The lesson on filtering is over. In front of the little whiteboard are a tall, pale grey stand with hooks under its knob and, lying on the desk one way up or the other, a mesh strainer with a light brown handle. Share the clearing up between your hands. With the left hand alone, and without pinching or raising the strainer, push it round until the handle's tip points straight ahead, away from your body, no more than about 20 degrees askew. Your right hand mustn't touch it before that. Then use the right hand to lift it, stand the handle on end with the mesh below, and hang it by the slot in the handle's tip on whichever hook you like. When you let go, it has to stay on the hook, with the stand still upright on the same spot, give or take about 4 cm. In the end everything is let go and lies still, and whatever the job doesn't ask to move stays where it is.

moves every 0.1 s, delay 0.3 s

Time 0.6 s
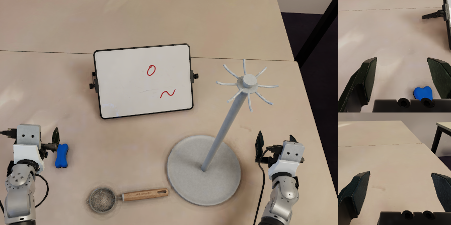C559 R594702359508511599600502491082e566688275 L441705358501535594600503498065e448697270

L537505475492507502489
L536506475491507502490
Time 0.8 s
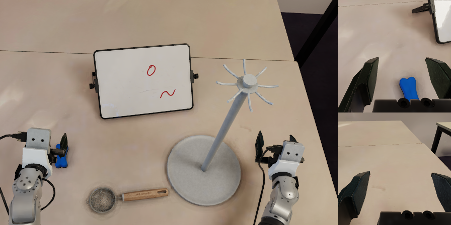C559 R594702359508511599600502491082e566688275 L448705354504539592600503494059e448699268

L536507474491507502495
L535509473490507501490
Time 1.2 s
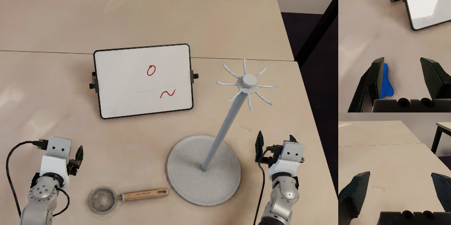C559 R594702359508511599600502491082e566688275 L461706347511547588599505485047e451701265

L536509473490507502489
L536507474491507502490
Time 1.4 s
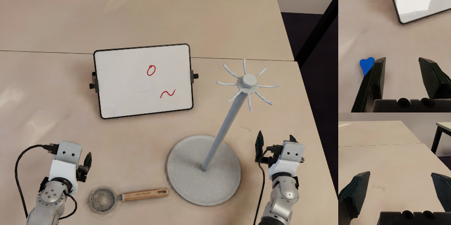C559 R594702359508511599600502491082e566688275 L467706343514551585598505481041e452702265

L535508473491507503495
L534509473491507503490
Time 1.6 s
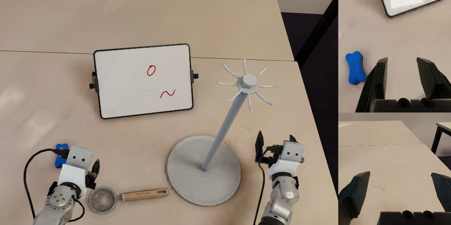C559 R594702359508511599600502491082e566688275 L473707338517556581597504477036e455703266

L536509473490508503490
L540508471489510501494
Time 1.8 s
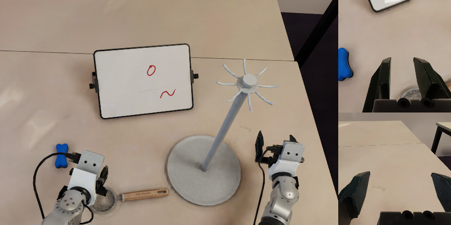C559 R594702359508511599600502491082e566688275 L480708334520559578596504472029e459703266

L542509469488510500490
L540509469489509500491
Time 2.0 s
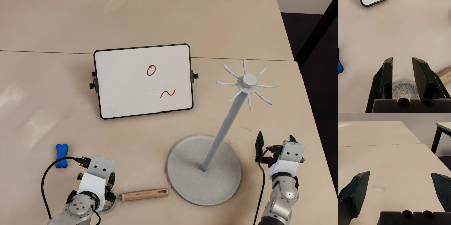C559 R594702359508511599600502491082e566688275 L485708331520562576595506470023e461703267

L538508472490509501495
L526506480493507501500
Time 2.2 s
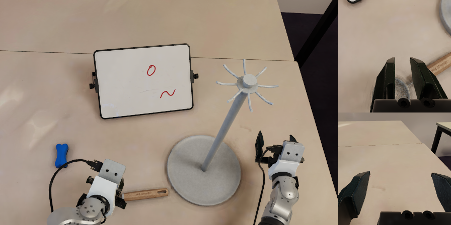C559 R594702359508511599600502491082e566688275 L490709328521565573594506467020e461703269

L522506483494506500489e495497505
L520505485494505500489e492496506
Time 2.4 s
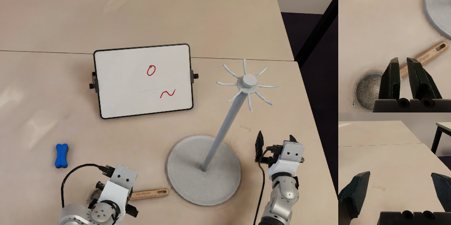C559 R594702359508511599600502491082e566688275 L498710323525570567592504462011e464703270

L521505484494505500500
L520505485494504499500
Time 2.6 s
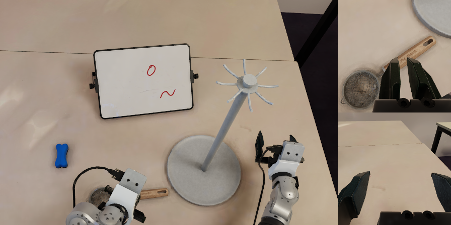C559 R594702359508511599600502491082e566688275 L502710320527572564591504458007e466702270

L514505488495503500500
L512504491496503500500e494495507
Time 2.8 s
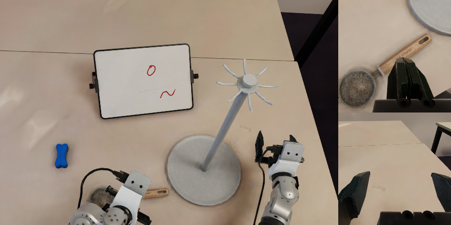C559 R594702359508511599600502491082e566688275 L505711318527573562590504456000e464702271

L510504492496503500500e491494508
L510504492496502500500
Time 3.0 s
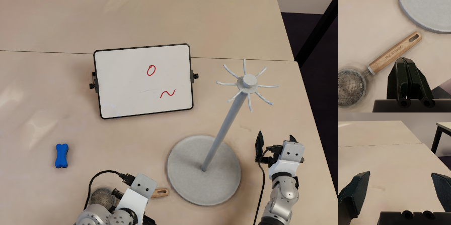C559 R594702359508511599600502491082e566688275 L508711316529575560589502455000e465701272

L512503490496502498500
L510503492496502499500
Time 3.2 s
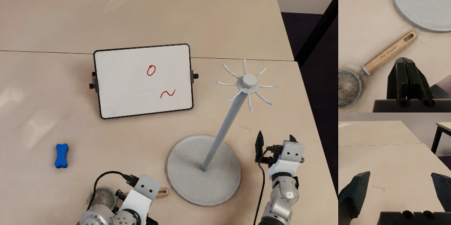C559 R594702359508511599600502491082e566688275 L509711316528576559589503454000e464700273

L506503494497501500500e495496505
L504503496e494495505
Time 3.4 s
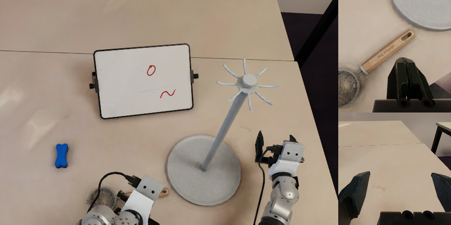C559 R594702359508511599600502491082e566688275 L511711314529576558588502452000e463700274

L502503497
L504502496498501498500
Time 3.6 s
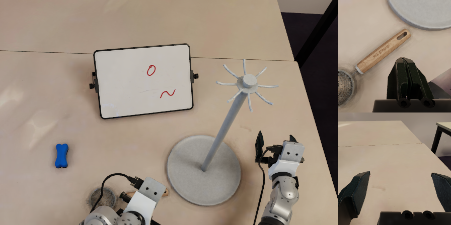C559 R594702359508511599600502491082e566688275 L512711314530577557588502452000e463699275

L502501498
L502501498
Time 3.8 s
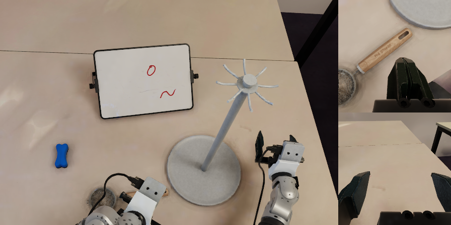C559 R594702359508511599600502491082e566688275 L512712314528577557588503452000e462698276

L501501499
hold
